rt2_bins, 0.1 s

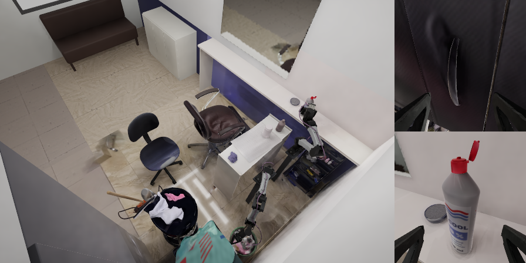R 161 -434 613, 43 -89 -15, -90 -43 -1, 89. L -234 813 113, 2 94 -34, 5 34 94, 70. Camera -263 1209 2139, 45 -35 -82, -61 -79 0

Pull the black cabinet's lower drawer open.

0 128 128 128 128 128 128 1 128 134 125 128 127 128 55
